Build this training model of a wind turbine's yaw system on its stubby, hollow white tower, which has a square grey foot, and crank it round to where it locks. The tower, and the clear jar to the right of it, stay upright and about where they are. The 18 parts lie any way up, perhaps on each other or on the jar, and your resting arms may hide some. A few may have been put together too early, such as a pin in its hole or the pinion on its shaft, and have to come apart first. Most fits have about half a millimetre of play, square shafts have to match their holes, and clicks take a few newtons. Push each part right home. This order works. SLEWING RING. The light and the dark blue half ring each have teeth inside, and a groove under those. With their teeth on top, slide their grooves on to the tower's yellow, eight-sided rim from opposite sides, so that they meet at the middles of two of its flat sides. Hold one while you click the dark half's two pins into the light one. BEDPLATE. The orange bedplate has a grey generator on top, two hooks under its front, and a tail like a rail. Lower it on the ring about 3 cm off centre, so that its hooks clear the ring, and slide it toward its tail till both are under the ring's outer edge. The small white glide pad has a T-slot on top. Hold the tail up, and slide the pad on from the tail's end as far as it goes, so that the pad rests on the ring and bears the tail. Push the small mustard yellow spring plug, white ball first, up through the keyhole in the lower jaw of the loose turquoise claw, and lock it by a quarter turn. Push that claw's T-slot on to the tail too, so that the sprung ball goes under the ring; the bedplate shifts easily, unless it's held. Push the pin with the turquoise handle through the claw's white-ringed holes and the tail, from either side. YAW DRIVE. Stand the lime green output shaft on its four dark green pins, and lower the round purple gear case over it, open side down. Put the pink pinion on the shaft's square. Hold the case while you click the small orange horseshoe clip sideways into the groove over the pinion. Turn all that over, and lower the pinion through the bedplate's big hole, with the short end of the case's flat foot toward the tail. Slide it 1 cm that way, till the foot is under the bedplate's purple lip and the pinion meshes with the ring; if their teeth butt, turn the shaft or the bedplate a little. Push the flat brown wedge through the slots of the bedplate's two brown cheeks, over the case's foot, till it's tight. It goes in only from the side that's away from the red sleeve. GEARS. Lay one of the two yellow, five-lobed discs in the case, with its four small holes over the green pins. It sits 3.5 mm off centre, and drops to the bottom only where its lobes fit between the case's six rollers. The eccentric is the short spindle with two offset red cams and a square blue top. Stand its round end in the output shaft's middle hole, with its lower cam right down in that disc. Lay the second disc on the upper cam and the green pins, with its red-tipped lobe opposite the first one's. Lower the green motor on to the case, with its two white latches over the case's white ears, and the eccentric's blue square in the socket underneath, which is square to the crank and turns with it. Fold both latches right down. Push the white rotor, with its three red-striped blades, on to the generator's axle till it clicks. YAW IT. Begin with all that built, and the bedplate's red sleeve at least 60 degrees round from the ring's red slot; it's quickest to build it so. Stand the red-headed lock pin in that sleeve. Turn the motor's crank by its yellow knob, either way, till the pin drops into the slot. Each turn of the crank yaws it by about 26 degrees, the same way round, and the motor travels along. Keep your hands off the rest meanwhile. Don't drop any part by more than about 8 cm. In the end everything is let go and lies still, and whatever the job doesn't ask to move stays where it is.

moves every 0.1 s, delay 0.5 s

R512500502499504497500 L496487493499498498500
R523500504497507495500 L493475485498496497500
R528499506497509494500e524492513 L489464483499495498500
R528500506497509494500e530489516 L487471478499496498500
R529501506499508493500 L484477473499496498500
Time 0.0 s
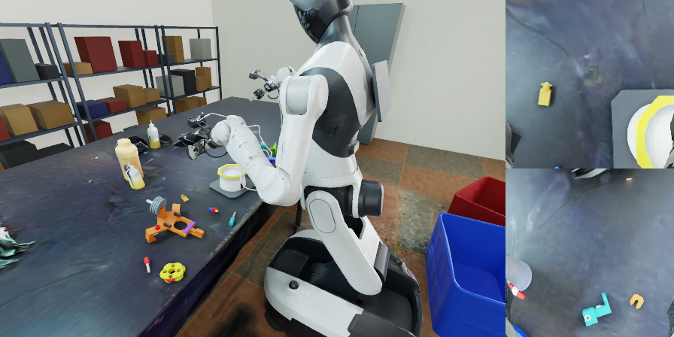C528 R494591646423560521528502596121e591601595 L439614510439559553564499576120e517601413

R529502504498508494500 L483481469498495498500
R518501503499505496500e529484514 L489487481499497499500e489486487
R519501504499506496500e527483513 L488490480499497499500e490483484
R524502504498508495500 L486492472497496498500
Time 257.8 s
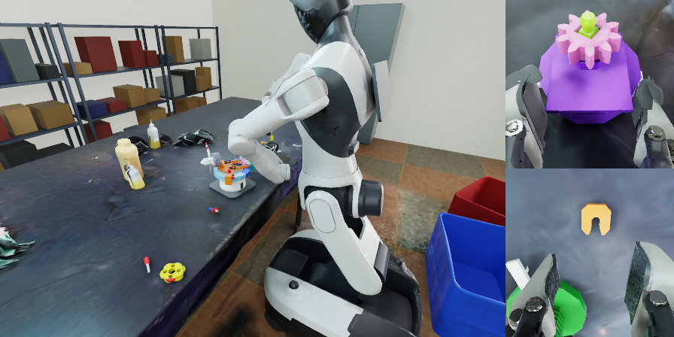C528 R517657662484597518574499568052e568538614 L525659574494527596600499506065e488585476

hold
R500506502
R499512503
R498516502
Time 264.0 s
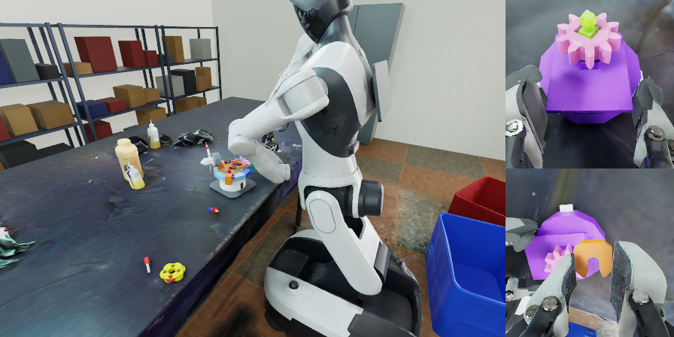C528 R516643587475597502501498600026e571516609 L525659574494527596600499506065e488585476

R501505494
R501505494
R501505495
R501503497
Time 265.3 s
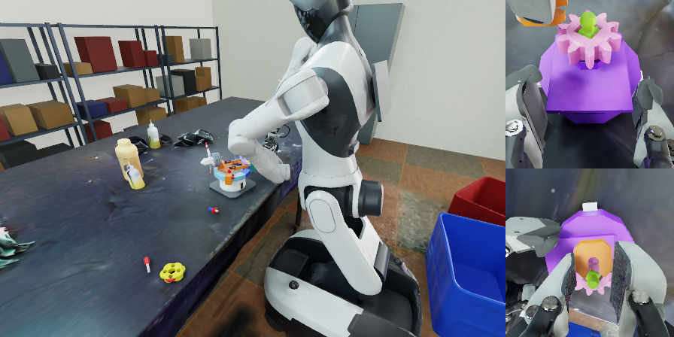C528 R517648580475597502501499600026e567521609 L525659574494527596600499506065e488585476

R508500501
R509500501
R509500501
R508500501
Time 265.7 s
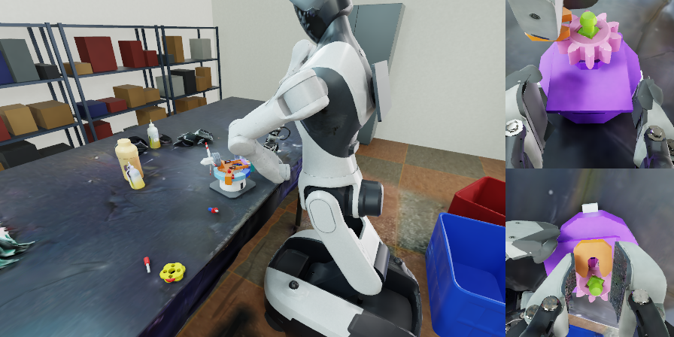C528 R518651580474596503504498600026e566524610 L525659574494527596600499506065e488585476

R507500501
R507500501
R508501500
R508501500
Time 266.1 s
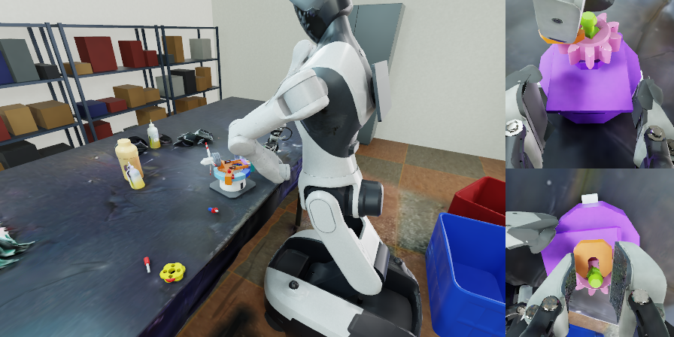C528 R521651580474596503504498600026e567524611 L525659574494527596600499506065e488585476

R506501500
R504500500
R503500500
R502501500
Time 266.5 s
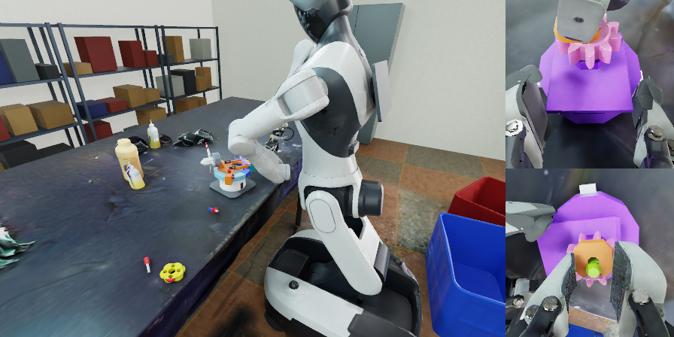C528 R523651580473596503504497600026e568524611 L525659574494527596600499506065e488585476

hold
hold
hold
hold
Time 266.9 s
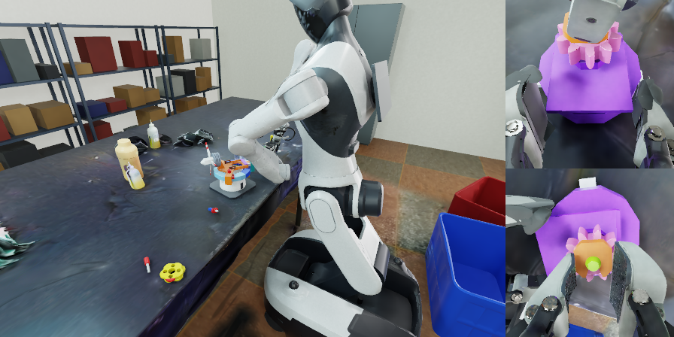C528 R524651580473596503504497600026e569524612 L525659574494527596600499506065e488585476

R501500500500501499514
R501500500500501499514
R501500500500500500512
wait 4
R501493500
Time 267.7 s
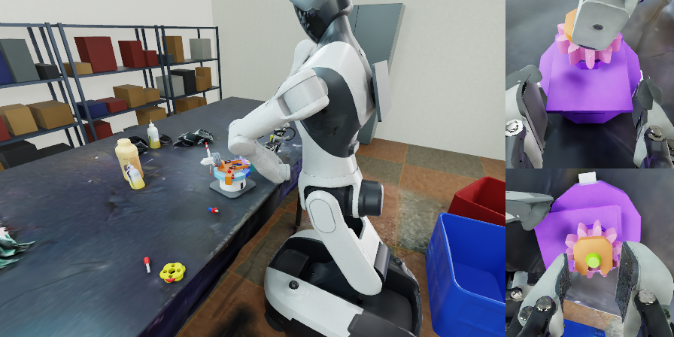C528 R525652580475597503505498600037e569524612 L525659574494527596600499506065e488585476

R503487500
R506476500 L500496500
R509467500 L500492500
R506476500 L500492500
R502482501500492501500 L502484502
R503483501499484501500 L502476503
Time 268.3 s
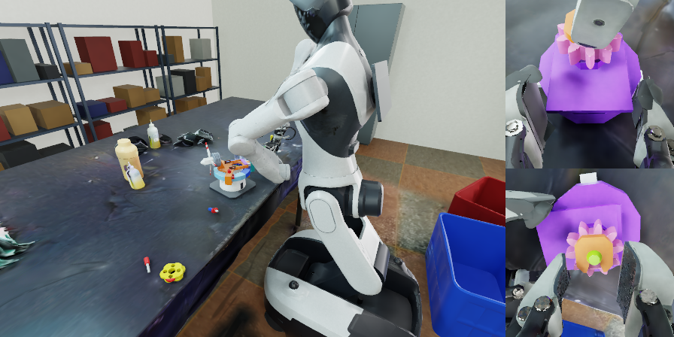C528 R525650580474596503504498600039e570522612 L525659574494527596600499506065e487585476

R501479504500481502500e520480495 L507474500502501491490
R499479506501482502500e521482496 L511477497502501484490
R496479505501482503500 L512479495502501481490
R496479505501482504500 L512477495502501481490
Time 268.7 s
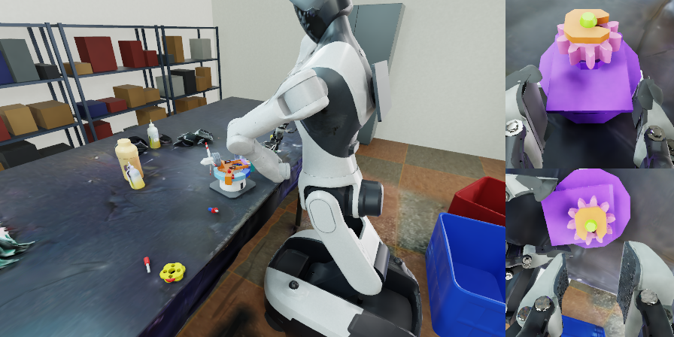C528 R528640579474596502502498600039e577514611 L524658573494529595600499507065e486584476

R495480506501482504500 L509476495501500481490
R494480507500482504500 L507475496501500481490e490497478
R492480508501482505500 L504474496500501481490e490496476
R491480508501482505500 L501475496500500481490
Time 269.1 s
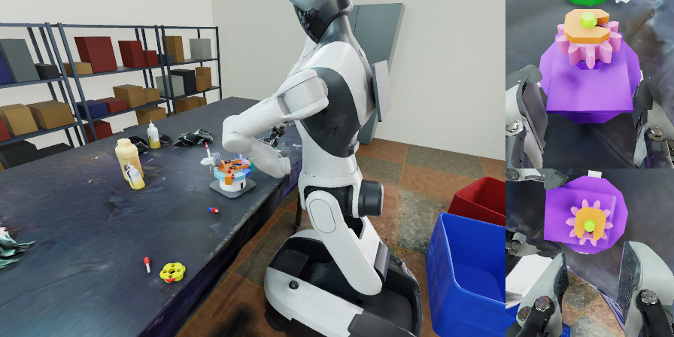C528 R528633579472596494475499597039e583507609 L527652571499530595599485506065e482581473

R491481507501482506500e517498501 L498474497500500481490
R490481508501483507500e517501503 L495474498499500481490
R489481506500483507540 L491474499499500482490
R488481507501483507540 L490474501499500482490
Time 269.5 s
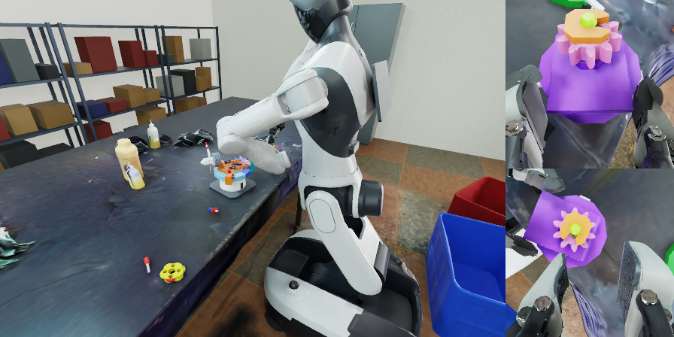C528 R527625580470594485449498586039e589501606 L530645568507531595591459506065e478579466

R488482507501483507540 L488476502498499482490
R488482506501483508540 L487477502498499482490e495494480
R487482506501483508539 L486477502498500482490e496495480
R487483506501483508525 L485478503497499482490
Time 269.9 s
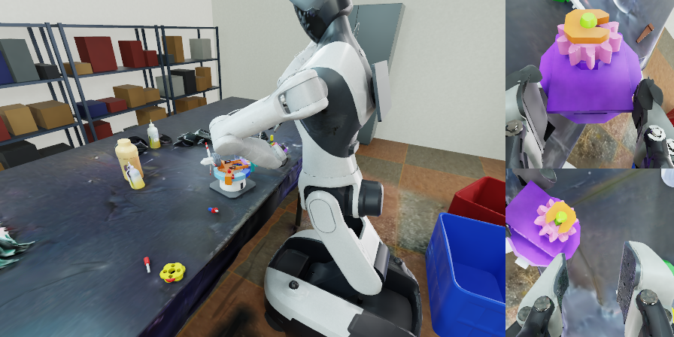C528 R524617582467592476428492569045e595500606 L529638565517532593576435509065e474576457

R486483506501483509510e510513510 L485480504497499483490
R486484504501483509500e509515511 L484479504497500483490
R485484503500484510500 L482481504496500483490
R485485504500484510500 L480482505496499484490
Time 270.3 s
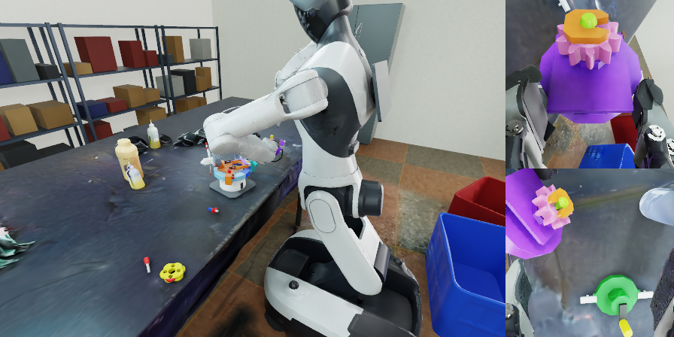C528 R520610584465588468414484549103e599501607 L525632565525532591555418514065e472572450

R485487504501484510500 L481483506495499484490
R484487503501484510500 L481483506495499484490
R483488501501485511500 L481483506494499485490e500500494
R482490501501485511500 L480485506494499485490e501501495
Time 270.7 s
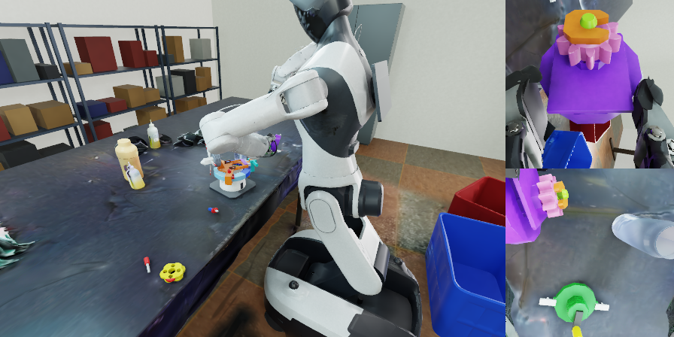C528 R514604586464584461407472525120e602505611 L520626564534531589531407521065e470570445

R482494498501485511500 L480484507494499484490
R481498496502485511500 L480486506493499484490
R484505492501485511500 L480486507492499485490
R487511489501485512500 L481486507492499485490
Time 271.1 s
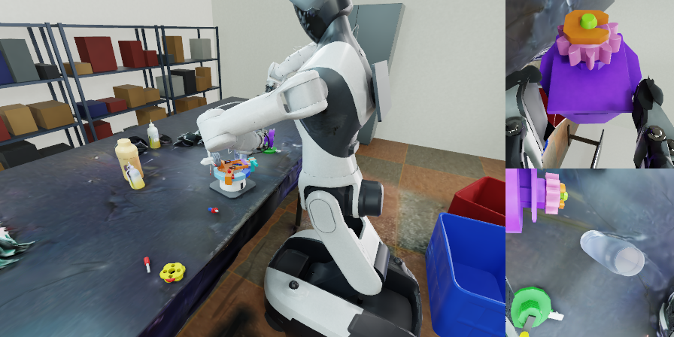C528 R508598587462579453409458502120e601509613 L514621565542531586507405531065e469567443

R494510493501491506500 L482486508492500485490
R499505497 L482487508492500486490
L481487508491500486490e500502508
L481487508491500486490e501502509
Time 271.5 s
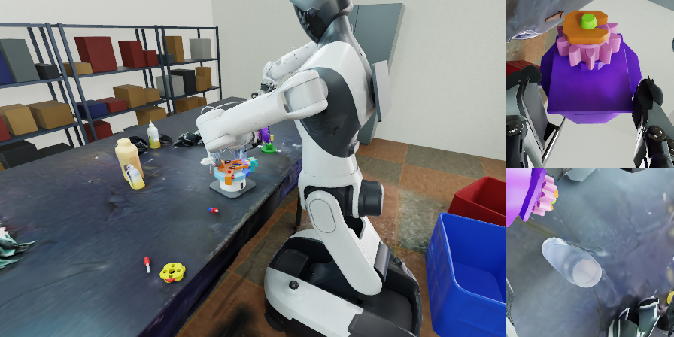C528 R502595586460574446418445485120e597512614 L508617566548529583486410540065e469567442

L481486509491499485490
L482488508490499486490
L489491507495499493490
L490492507495500494490
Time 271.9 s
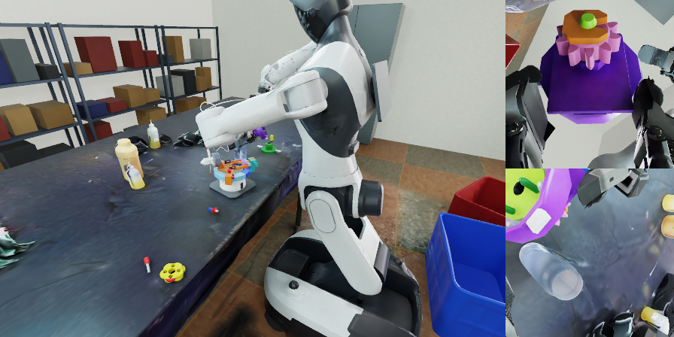C528 R498597583460571442427437474120e592514615 L502613567555528579466422552065e469565445

L491492506493501492490
L488491507494500493490
L493494505497500496490
L495495504498500497490
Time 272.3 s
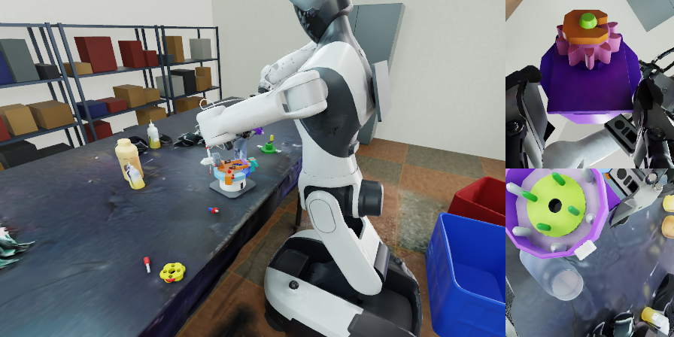C528 R498598583460571442427437474120e592514615 L494609569561527574449441563065e469565449

L495495504497500496490
L494494505496500496490
L494494505496500496490
L494493505496500495490
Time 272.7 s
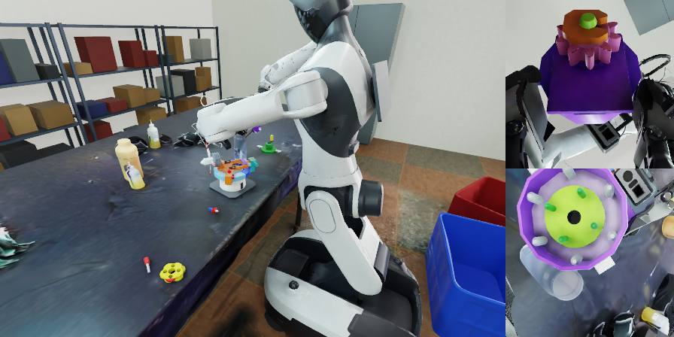C528 R498598583460571442427437473120e592514615 L491607570564527572444452568065e468564452

L495495504497500497490
L498496503
L500497503
L501498502
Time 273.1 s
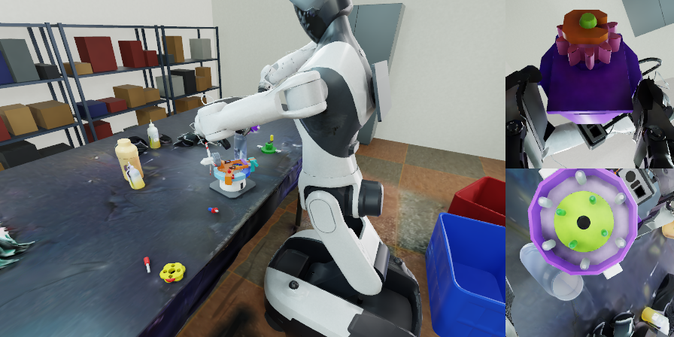C528 R498598583460571442427437473120e592514615 L488606571566526570441461571065e468564455

L501498502
L501498502
L501498502
hold
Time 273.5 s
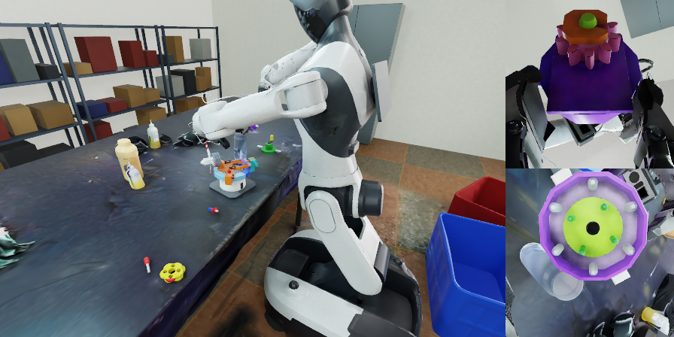C528 R498598583460571442427437473120e592514615 L487605572567526569439466572065e468563457

hold
hold
hold
R498504497
R495508493
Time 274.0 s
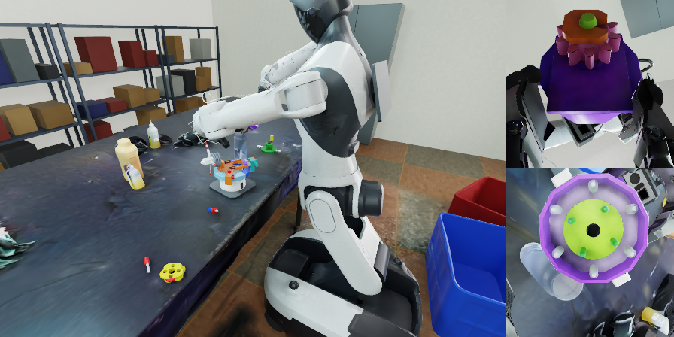C528 R498598583460571442427437473120e592514615 L487604572567526569439466572065e468563457

R494511490
R494510490
R496509491
R496507493
R497506494
R497506495
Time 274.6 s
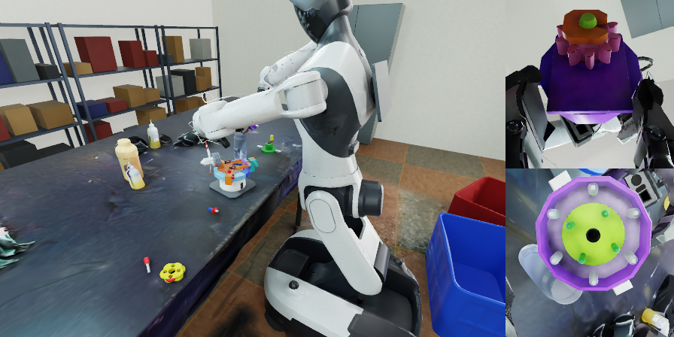C528 R497600582460571442427437473120e590515615 L487604572567526569440465572065e468563457

R498503497
R498503497
R497503497
R498503497
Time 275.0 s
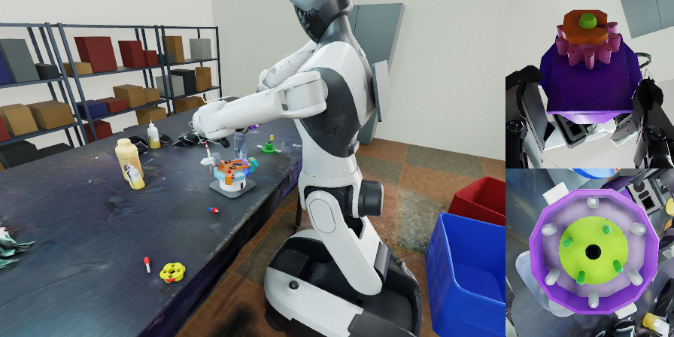C528 R495603579461571442427438473120e587516615 L487604572567526569440465572065e468563457

R498502498
R498501499499501500460
R499501499499501500460
R499500500500501501460
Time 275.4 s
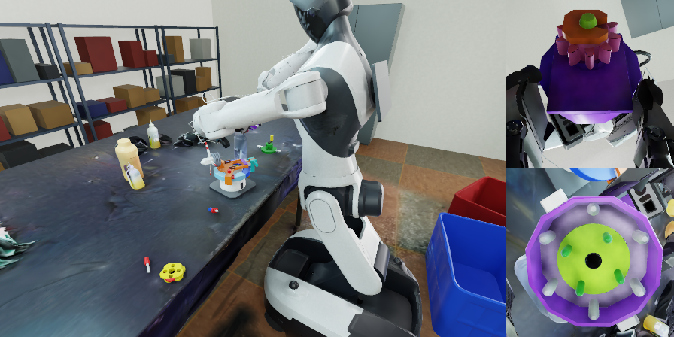C528 R495605578461571442427438473120e586516615 L487604572567526569440465572065e468563457

R499500500500500501460
R500499500500500500460
R500499500500500500460
hold
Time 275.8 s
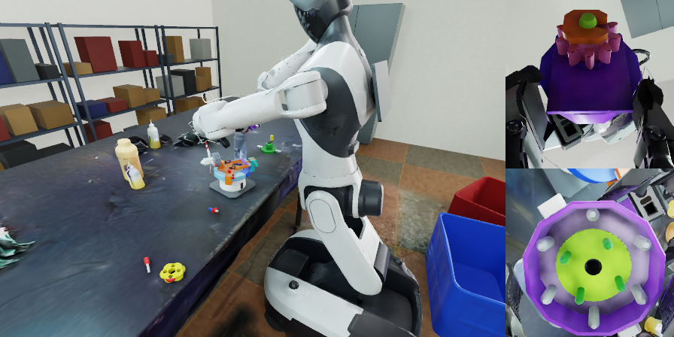C528 R494605577461571441426438474105e585517615 L487604572567526569440465572065e468563457

hold
hold
hold
L500500500500500500514
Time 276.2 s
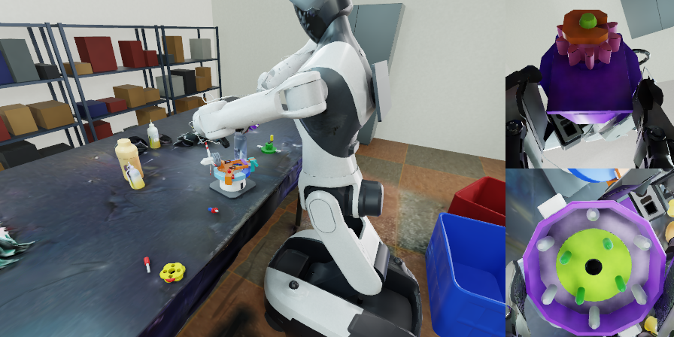C528 R494606577460571442427437474101e585517615 L487604572567526569440465572065e468563457

L500500500500500500512
L500500500500500500510
L499502499
L499502499
L500502499
hold
L494499494
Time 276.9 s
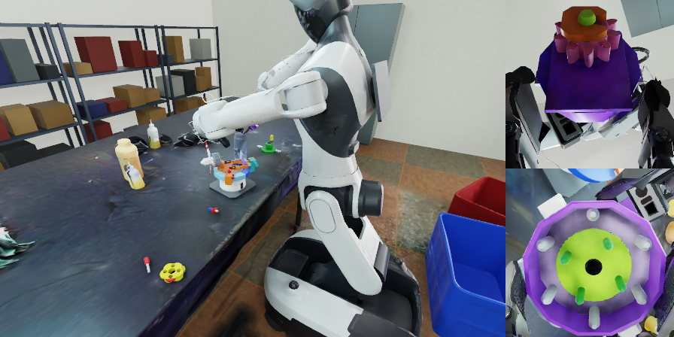C528 R494606577460571442427437474101e585517615 L487604573568525569439465572074e468563457

L489497489
R499502515500505497490 L481494481
R499503529500510494490 L478491476
R498503528500508496490 L481493481
R492503512500508495490 L490483489496500501517
R487505501500509493490 L497471492493500503517e493469490
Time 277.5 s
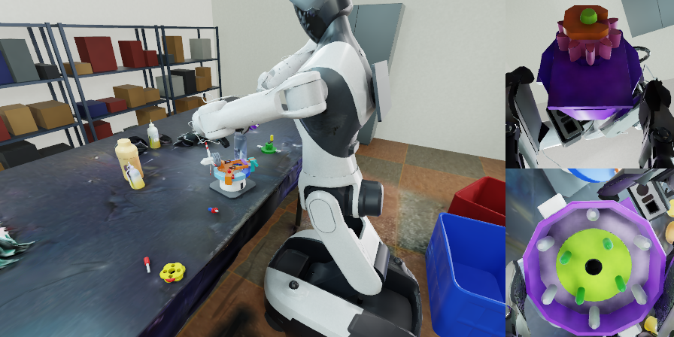C528 R494605577460571442427437474101e585517615 L486603571568526569440465572075e468562456

R485506496500509493490 L497461493493500504511e493462489
R486507491500508492490 L497469483491500505500
R487508485499508491490 L496474475491500504500
R486508481499507491490e480504494 L494476472492500504500
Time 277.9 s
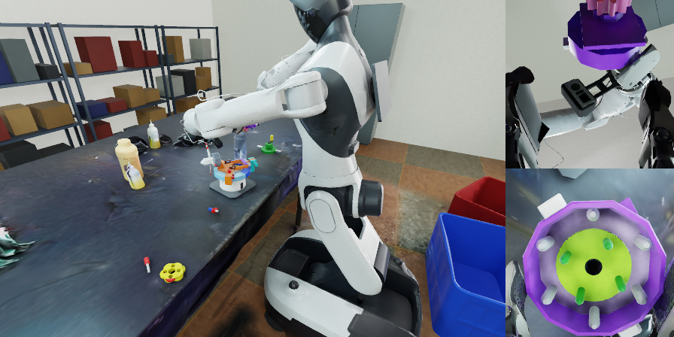C528 R493606585459574446420442482101e585517615 L479600564567527569439467572078e467558450

R489509477499506490490e479505493 L493479470492500504500e502460480
R491508471499505489490 L493484467492500504500e505449482
R492508468499505489490 L492487465491499505500
R495505480500503494490 L494492478494499504500
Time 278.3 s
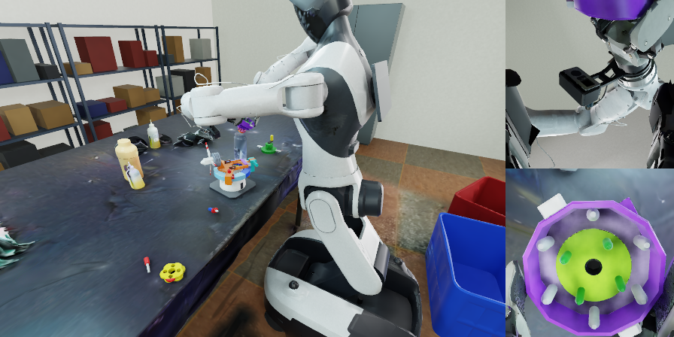C528 R488609583461578451413452494101e579516613 L478588558566538565440473575091e465546445

R498505479500501494490 L495494478494499504500e509467492
R498506472499502492490 L495495470492499503500e513459492
R497507462498502491490 L491493463491499505500
R499505478499501494490 L494496477495500503500
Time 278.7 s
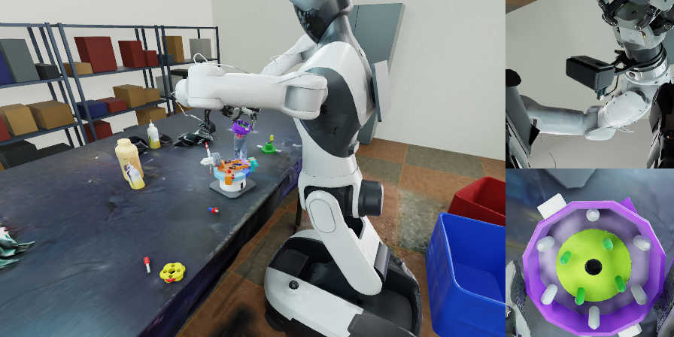C528 R484612573468583454406466503101e570516609 L475580546564548561441479578091e466532437

R500504478500500495490 L495497477495499503500e513474497
R499504473499502493490 L494499470492499503500e517467497
R500505462498500492490 L491498463491499505500
R500504478499500495490 L494498477494499503500
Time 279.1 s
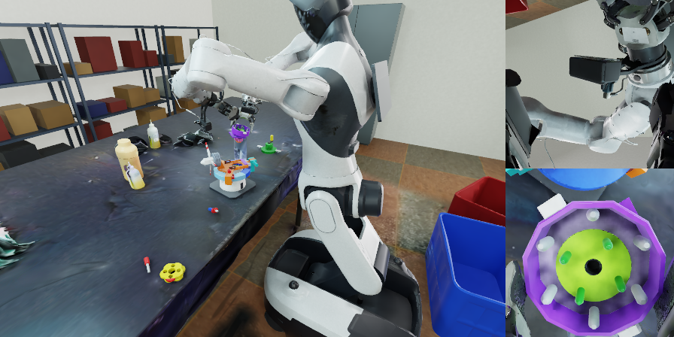C528 R482613563475585454403476507101e562516604 L473578535561556556441484579091e470517433

R499504478500500496490 L495499477495498503500e514480499
R497506473500500495490 L494501470493499504500e517477499
R497507463499499494490 L492502463491498505500
R498505478499500496490 L495501478494499502500
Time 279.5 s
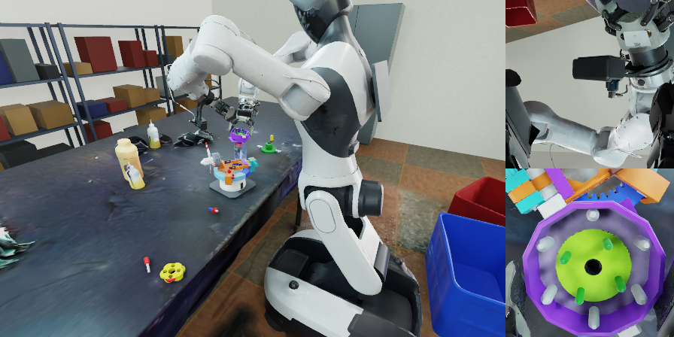C528 R482615553481586453402484510101e557515599 L471577526558562552441488580091e475507431

R497508480499500497490 L495502477495499502500e512485502
R494512476499500497490 L493504470493498504500e515483500
R494516466499499496490 L491504463491497505500
R496510479 L495502478495499503500
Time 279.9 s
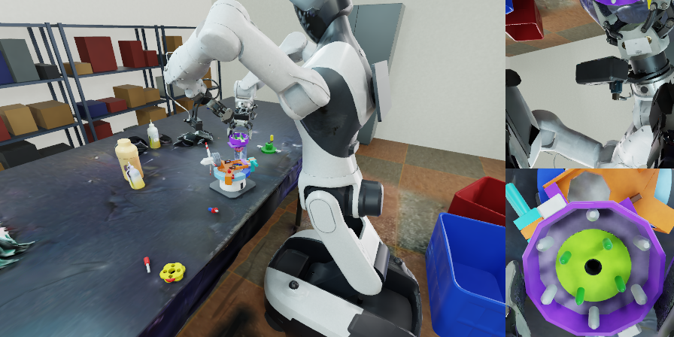C528 R482616543488587453401491510101e550515593 L469576515554570547440492580091e481498430

R499504493e497507500 L495503478496499502500e511488504
Re501504505 L494506470493498503500e514484507
L492507465491497505500
L496504478495499503500
